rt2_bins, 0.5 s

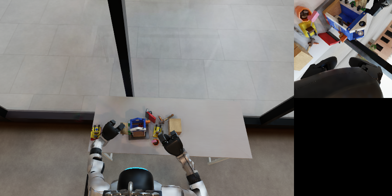R 278 -126 205, 75 44 -49, 8 68 73, 25, tips -20 72 128, -21 103 123, -51 43 53. L 356 101 96, 55 -61 -57, 17 -59 79, 11, tips 19 73 123, 13 85 122, 47 33 51. Camera 31 -30 1110, 45 -1 -89, 0 -100 2

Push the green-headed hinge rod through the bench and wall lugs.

0 115 121 81 60 125 136 199 128 128 128 128 128 128 128 128 128 128 128 128 128 128 128 255 128 128 128 128 128 128 128 128 128
